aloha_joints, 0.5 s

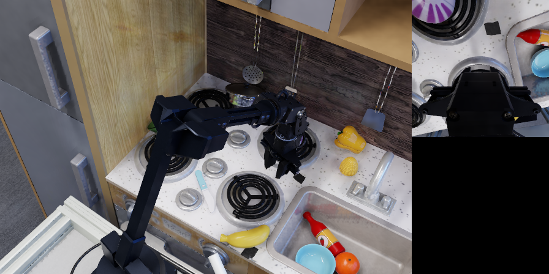R joints -12 23 3 2 66 3, 351 -72 65, -8 3 -100, -28 -96 -1, 24. Camera -228 -323 874, 52 38 -76, 59 -81 0
[-0.215, 0.410, 0.061, 0.037, 1.147, 0.056, 0.45]

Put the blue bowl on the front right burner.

[-0.362, 0.420, 0.121, -0.091, 1.087, 0.193, 0.45]
